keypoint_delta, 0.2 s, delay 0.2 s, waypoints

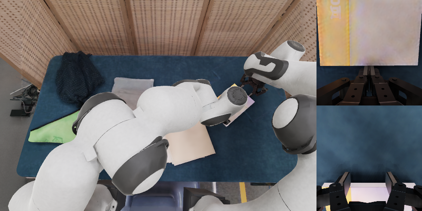R 474 835 408, -10 99 -8, 64 1 -77, 52. L 291 837 259, 10 99 8, 64 0 -77, 2. Camera 858, -1 93 36, 100 1 0

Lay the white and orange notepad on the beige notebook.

R494473496502501493495500498 L506469505497500505502500498
